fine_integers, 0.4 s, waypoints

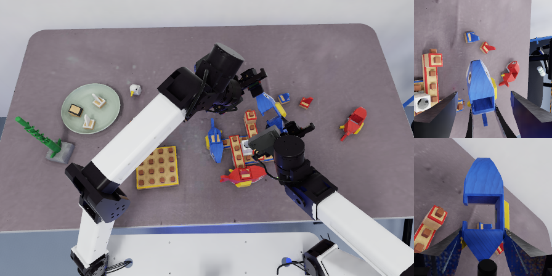R 348 -189 189, 92 0 -38, 25 -76 60, 40. L 386 -107 271, 39 -61 -69, 8 -72 69, 53. Camera 2 5 866, 41 -1 -91, 0 -100 1
34784,-18887,18851,21884,8077,14656,4008,38551,-10707,27072,23562,2897,4440,5305

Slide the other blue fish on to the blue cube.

31043,-26327,11102,29416,4132,9641,0,36297,-9709,22095,24788,-4761,5606,5402
